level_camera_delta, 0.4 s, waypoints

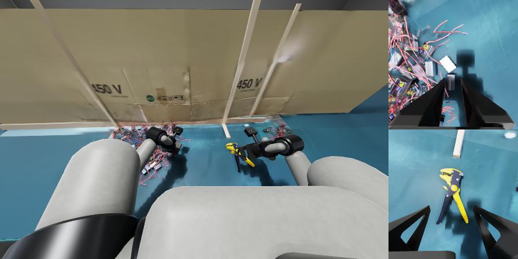R 276 519 344, -16 87 47, 96 2 29, 90. L -107 564 389, 17 91 37, 90 1 -44, 32. Base. Camera 611, 0 71 70, 100 0 0

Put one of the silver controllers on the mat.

R503498501500500499501 L500500500500500500499
